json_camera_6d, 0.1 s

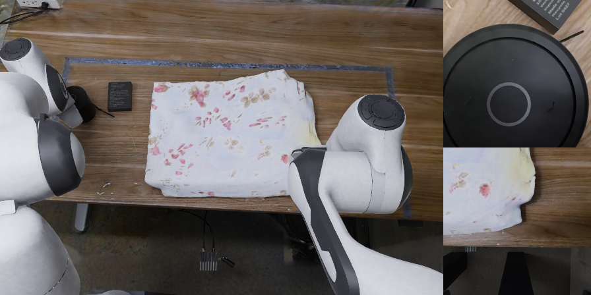R 238 53 855, 0 38 93, 100 3 -2, 78. L -446 -114 1130, 0 35 93, 66 71 -27, 78. Camera 1115, 1 -35 -93
{"right": {"position": [0.238, 0.053, 0.855], "rotation": [0.034, -0.925, 0.379, 0.999, 0.030, -0.016], "gripper": 0.078}, "left": {"position": [-0.446, -0.114, 1.130], "rotation": [0.754, -0.614, 0.233, 0.657, 0.705, -0.267], "gripper": 0.078}}

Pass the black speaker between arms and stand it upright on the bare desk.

{"right": {"position": [0.238, 0.053, 0.855], "rotation": [0.034, -0.925, 0.379, 0.999, 0.030, -0.016], "gripper": 0.078}, "left": {"position": [-0.441, -0.121, 1.142], "rotation": [0.751, -0.617, 0.236, 0.660, 0.703, -0.265], "gripper": 0.078}}
